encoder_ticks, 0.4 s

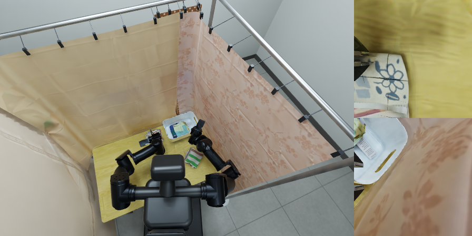R joints -16 -31 33 -101 -79 19 -71, 526 -229 172, 66 -27 -70, -47 -87 -12, 27. L joints -36 18 -66 -82 150 -74 57, 458 132 50, 17 6 -98, 92 33 18, 9. Camera -88 -40 1470, 49 -1 -87, -2 -100 0
1862,1697,2421,897,1152,2267,1245,27,1640,2252,1300,1114,3753,1206,2696,9

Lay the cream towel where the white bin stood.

1862,1697,2421,897,1153,2267,1245,26,1666,2244,1307,1108,3750,1202,2675,0
